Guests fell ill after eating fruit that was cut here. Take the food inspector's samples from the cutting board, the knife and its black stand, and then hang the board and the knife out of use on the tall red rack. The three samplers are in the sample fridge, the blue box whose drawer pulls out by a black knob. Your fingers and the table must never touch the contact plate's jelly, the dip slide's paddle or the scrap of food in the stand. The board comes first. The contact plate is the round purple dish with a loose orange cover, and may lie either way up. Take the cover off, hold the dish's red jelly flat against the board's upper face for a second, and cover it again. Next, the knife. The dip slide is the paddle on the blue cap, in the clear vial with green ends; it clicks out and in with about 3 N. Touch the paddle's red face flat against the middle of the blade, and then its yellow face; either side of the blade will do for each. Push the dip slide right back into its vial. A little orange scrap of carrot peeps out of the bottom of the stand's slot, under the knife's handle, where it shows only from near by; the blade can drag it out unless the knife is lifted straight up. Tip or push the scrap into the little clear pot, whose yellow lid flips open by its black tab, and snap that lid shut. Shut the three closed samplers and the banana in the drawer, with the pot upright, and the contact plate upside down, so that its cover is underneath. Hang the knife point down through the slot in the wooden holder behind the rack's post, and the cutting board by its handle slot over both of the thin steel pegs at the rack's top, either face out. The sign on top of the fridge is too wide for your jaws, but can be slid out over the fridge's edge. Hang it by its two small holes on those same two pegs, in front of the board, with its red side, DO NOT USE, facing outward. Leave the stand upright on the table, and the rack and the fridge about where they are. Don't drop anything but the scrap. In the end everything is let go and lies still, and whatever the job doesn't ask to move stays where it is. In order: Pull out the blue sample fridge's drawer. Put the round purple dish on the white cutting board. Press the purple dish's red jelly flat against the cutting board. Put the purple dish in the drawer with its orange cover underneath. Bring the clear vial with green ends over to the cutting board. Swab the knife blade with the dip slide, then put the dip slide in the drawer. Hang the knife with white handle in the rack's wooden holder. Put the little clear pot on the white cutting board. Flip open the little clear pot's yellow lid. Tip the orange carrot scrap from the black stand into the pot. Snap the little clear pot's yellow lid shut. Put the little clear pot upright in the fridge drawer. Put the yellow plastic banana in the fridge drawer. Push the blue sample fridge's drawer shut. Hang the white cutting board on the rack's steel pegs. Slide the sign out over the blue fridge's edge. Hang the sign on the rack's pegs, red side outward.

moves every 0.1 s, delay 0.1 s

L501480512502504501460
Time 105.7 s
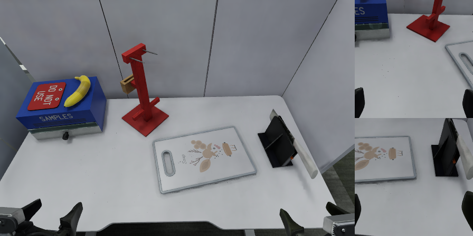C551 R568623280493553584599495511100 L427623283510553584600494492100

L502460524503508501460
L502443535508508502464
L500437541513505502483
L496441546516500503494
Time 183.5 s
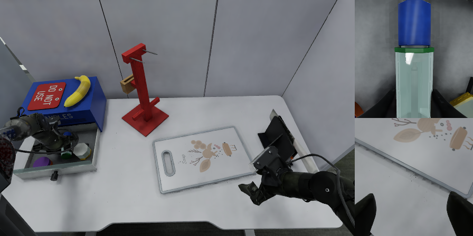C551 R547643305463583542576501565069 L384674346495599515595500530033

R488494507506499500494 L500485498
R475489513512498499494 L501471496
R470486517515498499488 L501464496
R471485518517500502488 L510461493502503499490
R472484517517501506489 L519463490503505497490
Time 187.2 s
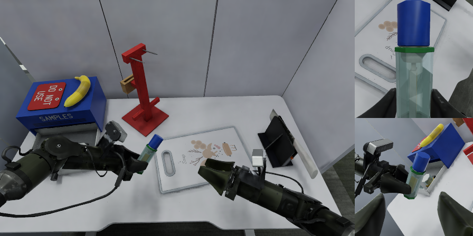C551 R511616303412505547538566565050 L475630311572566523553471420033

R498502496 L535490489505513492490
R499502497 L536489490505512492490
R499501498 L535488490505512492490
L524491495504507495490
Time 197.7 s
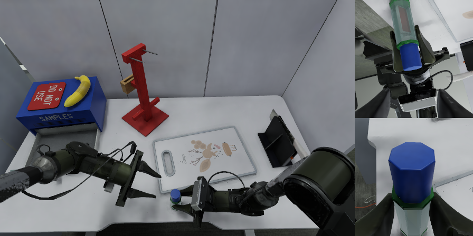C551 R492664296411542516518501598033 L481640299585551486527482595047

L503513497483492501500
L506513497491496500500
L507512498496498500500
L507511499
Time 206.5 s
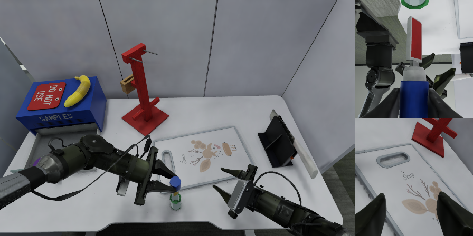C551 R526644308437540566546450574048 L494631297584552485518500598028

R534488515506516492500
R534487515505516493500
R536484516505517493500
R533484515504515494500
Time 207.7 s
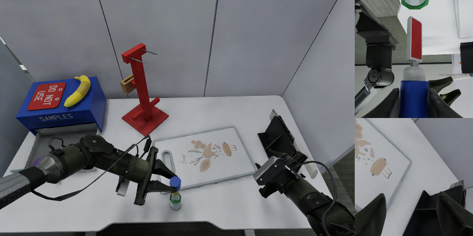C551 R560634318488550586563437546048 L494631297584552485518500598028

R542490499486516505500
R541492496485515507500
R536494494485514511500
R534497492486513513500
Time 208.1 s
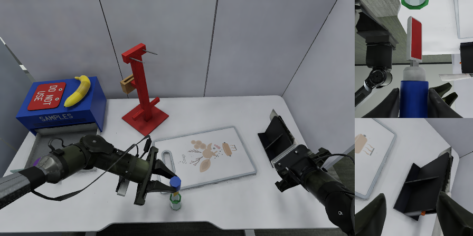C551 R576631317503563578575448540048 L494631297584552485518500598028

R532500490487513516500
R529501488489512518500
R526501487493511520500
R523502487496510520500
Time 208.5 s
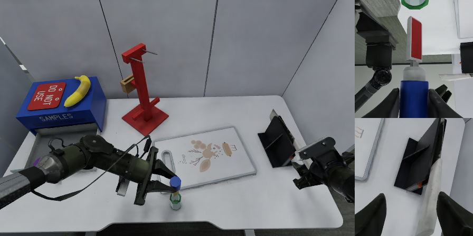C551 R586632314503573568588465533048 L494631297584552485518500598028

R514500492499506514500
R510499494502506513500
R510499494503506512500
R510499494503506513500
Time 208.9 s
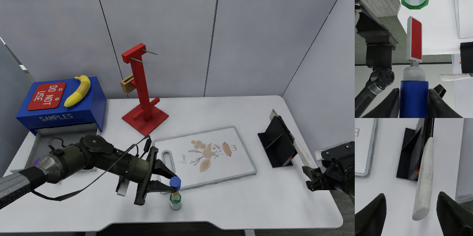C551 R592633310499574567595480524048 L494631297584552485518500598028

R506500495503504511500
R504500496503504509500
R503500496503504508500
R503501496504504509500
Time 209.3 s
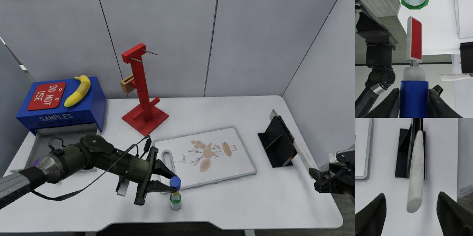C551 R596634308496572569598489516048 L494631297584552485518500598028

R503501496504504510500
R503501496504504510500
R502500498503502507500
R500499500503501505500
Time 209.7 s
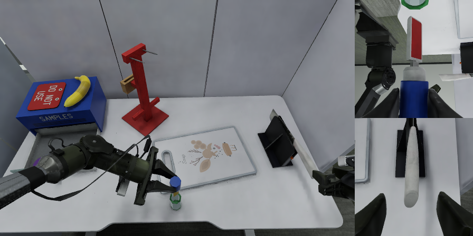C551 R598635306495570571599497511048 L494631297584552485518500598028

R498498501502500503500
R497498501502499502500
R498498501
R498498501
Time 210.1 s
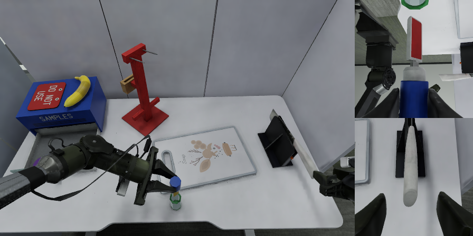C551 R598635306494569572599498510048 L494631297584552485518500598028

R498498501
R499499501
hold
hold
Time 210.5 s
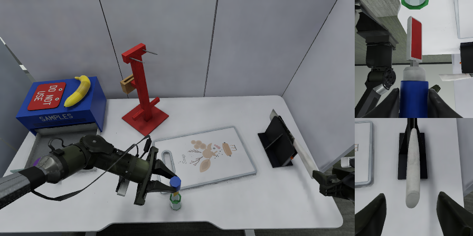C551 R597635306493569572599500511048 L494631297584552485518500598028

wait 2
R499508507
R499515512
R500519514
R503517512
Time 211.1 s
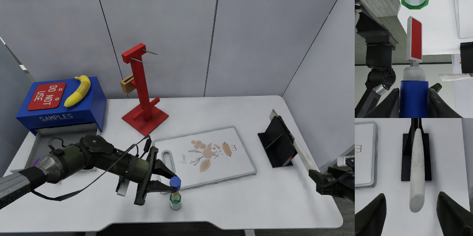C551 R596637308490568573599502512048 L494631297584552485518500598028

R503514510
R502512509
R502510508
R502508506
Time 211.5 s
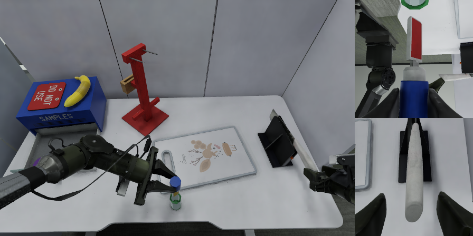C551 R597643312490568572599502511048 L494631297584552485518500598028

R502508506
R501508506
R501509506
R501506504
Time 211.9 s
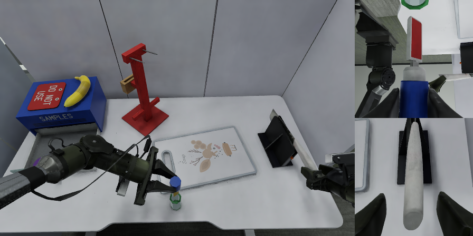C551 R596645313491568572599502511048 L494631297584552485518500598028

R502504502
R502502500499501499460
R501502500499501499460
R501502500499501499465
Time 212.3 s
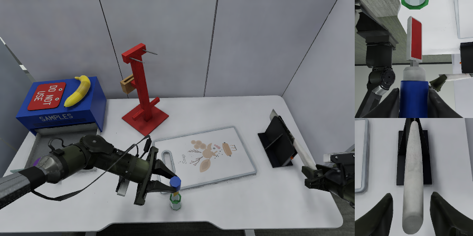C551 R597645314491568572599502511019 L494631297584552485518500598028

R501502500499501499481
R501501499500500499481
R501501499500500500481
hold
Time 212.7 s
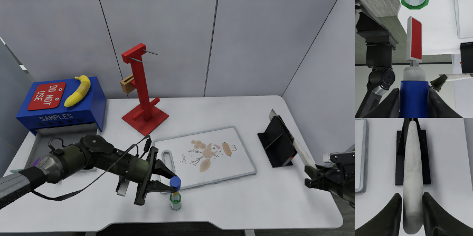C551 R597645314492568572599501510019 L494631297584552485518500598028

hold
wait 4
R499495500
R499488499
R499476499
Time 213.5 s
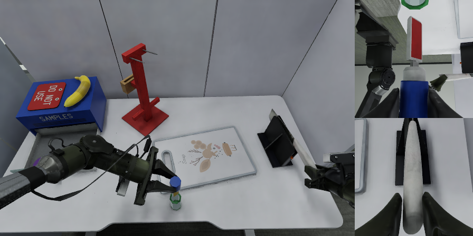C551 R597645314492569572599501510019 L494631297584552485518500598028

R499465500
R499456501
R499451502
R499449502
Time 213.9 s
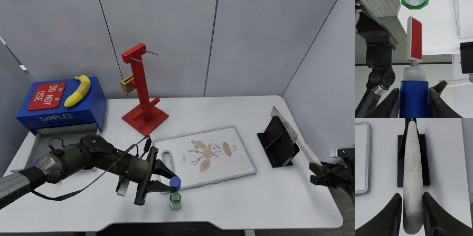C551 R597636314491570571599502511019 L494631297584552485518500598028

R499449501
R499463501
R498477501
R499487501
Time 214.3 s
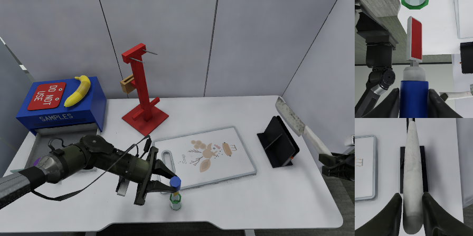C551 R597626314490570571599503511019 L494631297584552485518500598028

R500488501
R500488502502501497490
R500488502502501497490
R500490502
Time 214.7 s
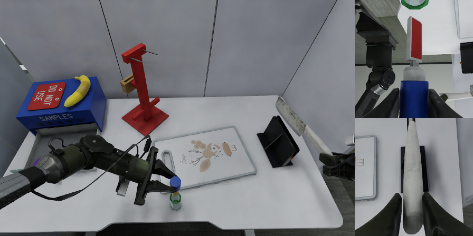C551 R597625314491570571599503511019 L494631297584552485518500598028

R501494501
R501497501
hold
hold
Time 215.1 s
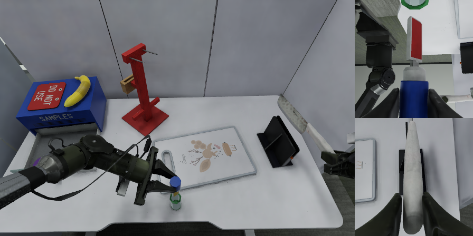C551 R597623314492569572599501510019 L494631297584552485518500598028

hold
R494500505499495494490
R487499509499490487490
R484499512499487482490
R485499513500487480490
R486498514502487480490 L498485500505501499490
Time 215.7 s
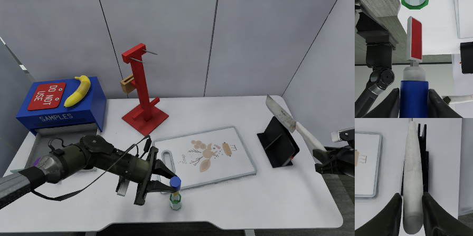C551 R591623317492572569596487525019 L494631297584552485518500598028

R487498515503487479490 L497471499511502498490
R486498515504488479490 L495469499518502496490
R486499514505488479490 L494474498521502495490
R485499513506488480490 L493482499524503496490
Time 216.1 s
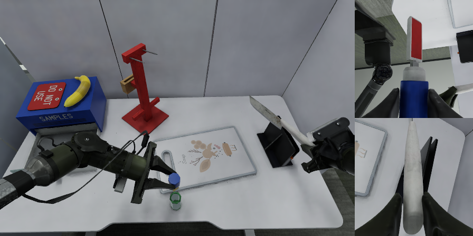C551 R585622321495571570586468539019 L493624297586550489520488597028

R485499513507488481490 L493486500525502496490
R484499513509488481490 L493488501526501497490
R484498513510488481490 L493488502526501497490
R483497512512488481490 L492490502526501497490
